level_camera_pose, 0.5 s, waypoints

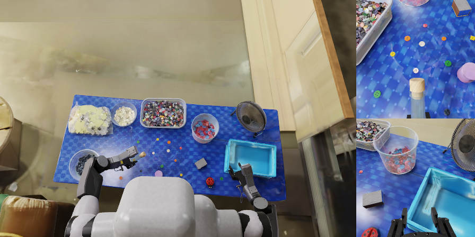R 308 1263 197, -22 61 76, 96 0 28, 42. L -233 1358 253, 48 84 26, 41 5 -91, 25. Camera 1419, 1 94 34, 100 -1 0
R577816299478561576596500528042 L442840313548584526541505409025

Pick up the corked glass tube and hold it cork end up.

L443838313553579531542507410000
